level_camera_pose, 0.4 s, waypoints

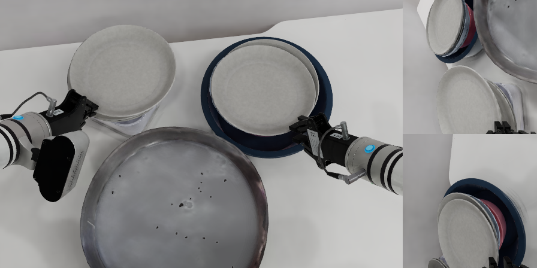R 160 778 270, -46 74 50, 30 66 -70, 14. L -184 774 312, 37 75 55, -38 67 -64, 3. Camera 939, 0 95 33, 100 0 0
R540694318454574550530566430014 L454694328537575555462567436003

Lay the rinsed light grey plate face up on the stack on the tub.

R541695317454574549529565430015 L451697331536576554461565435000
